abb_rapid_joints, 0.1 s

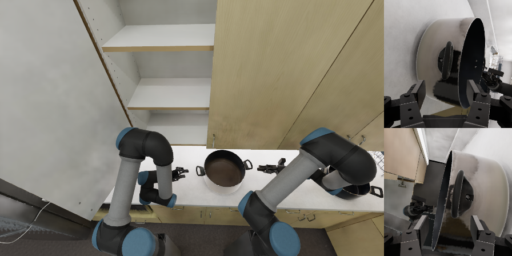R joints -239 -41 105 -74 -45 -96, 441 -415 150, 25 96 -11, 19 -16 -97, 50. L joints -197 -37 142 -244 -136 -59, 402 122 189, 29 -84 -47, 18 -43 88, 50. Camera -83 62 1161, 68 0 -73, -3 -100 -2
T_ROB_R: MoveAbsJ [-238.7,-40.7,105.0,-74.0,-44.5,-95.9], vmax, fine, tool0;
T_ROB_R: g_MoveTo 49.8;
T_ROB_L: MoveAbsJ [-197.5,-36.7,141.8,-243.7,-135.7,-59.3], vmax, fine, tool0;
T_ROB_L: g_MoveTo 50.1;

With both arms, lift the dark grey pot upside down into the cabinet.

T_ROB_R: MoveAbsJ [-238.6,-38.4,103.1,-70.8,-42.6,-94.1], vmax, fine, tool0;
T_ROB_R: g_MoveTo 49.6;
T_ROB_L: MoveAbsJ [-198.7,-31.0,138.8,-252.4,-134.7,-62.4], vmax, fine, tool0;
T_ROB_L: g_MoveTo 50.0;
